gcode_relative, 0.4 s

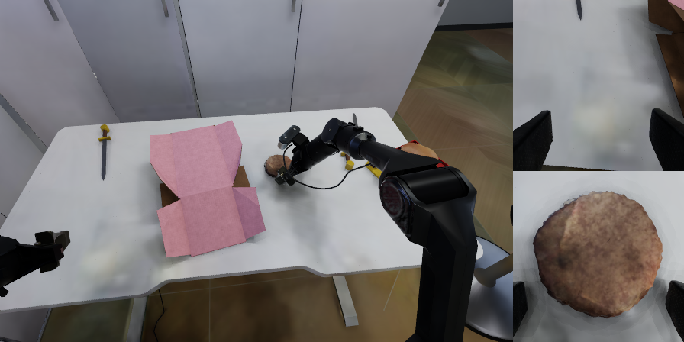R 491 -142 20, 33 37 -87, 74 -68 -1, 99. L 197 325 216, 71 9 -70, 12 -99 -1, 70. Camera -15 -10 607, 65 -5 -76, -7 -100 0

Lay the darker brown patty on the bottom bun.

T1 G91 G1 X10.3 Y8.7 Z-1.1 A0.0 B0.0 C0.0 S99.6
T2 G91 G1 X0.0 Y0.0 Z0.0 A0.0 B0.0 C0.0 S70.1
